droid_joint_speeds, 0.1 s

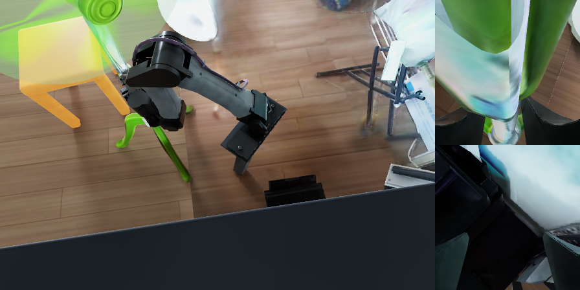R joints 19 59 76 -50 16 11, 279 -254 319, 85 1 -53, 1 -100 0, 87. L joints -149 140 42 84 47 10, -428 190 -38, -95 28 -17, 28 96 1, 37. Camera 91 -3 698, -21 27 -94, 79 61 0

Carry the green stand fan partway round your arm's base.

[0.00, 0.00, 0.00, 0.00, 0.00, 0.00, 0.00, -0.01, -0.03, -0.01, -0.08, -0.02, 0.00, 1.00]
